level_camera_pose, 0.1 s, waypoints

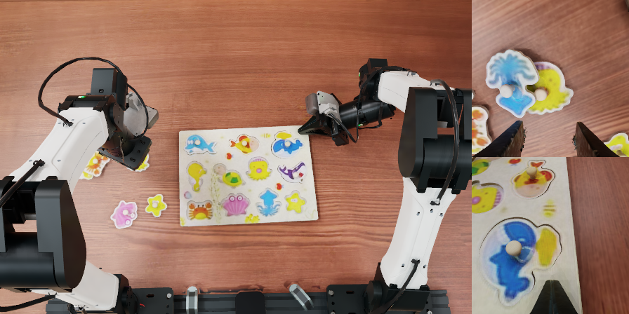R 146 859 363, -83 56 -7, -4 8 100, 0. L -228 817 290, 2 100 7, 90 1 -43, 36. Camera 880, -1 94 33, 100 1 0
R536715341417556493496508600000 L443704322502600507590501457036

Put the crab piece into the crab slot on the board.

R538721338422562489495512599000 L430700326497599514574511434036
